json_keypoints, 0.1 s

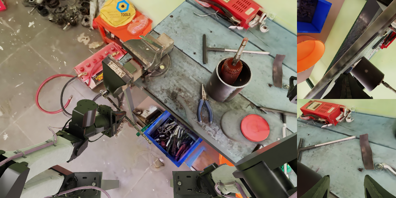R 295 -519 205, 85 -10 -51, -23 -95 -20, 40. L 240 52 66, 49 -63 -59, 74 -5 67, 0. Camera 9 -47 816, 36 1 -93, -1 -100 -1
{"right": {"points": [192.7, -506.9, 265.9, 302.0, -490.5, 210.5, 288.3, -547.2, 198.6]}, "left": {"points": [180.4, 128.1, 137.2, 247.2, 51.5, 72.6, 232.4, 52.5, 59.1]}}

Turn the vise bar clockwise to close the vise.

{"right": {"points": [183.1, -525.5, 261.5, 288.6, -517.2, 197.6, 267.5, -571.3, 183.7]}, "left": {"points": [187.0, 127.1, 103.3, 256.7, 52.8, 39.2, 241.8, 53.1, 25.8]}}
